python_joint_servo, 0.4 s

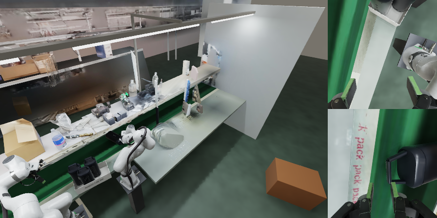R joints 33 -42 -88 -158 -54 153 -108, 357 -538 118, 36 10 -93, 91 20 37, 35. L joints -7 -63 8 -145 0 85 69, 228 303 424, 4 -13 -99, -94 -35 0, 91. Camera -933 38 1635, 58 -55 -60, -69 -72 0
right.servo_j([0.584, -0.729, -1.543, -2.749, -0.940, 2.678, -1.883])
right.gripper.move(0.035)
left.servo_j([-0.120, -1.098, 0.145, -2.530, -0.005, 1.490, 1.204])
left.gripper.move(0.091)

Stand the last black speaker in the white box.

right.servo_j([0.592, -0.733, -1.547, -2.757, -0.968, 2.725, -1.880])
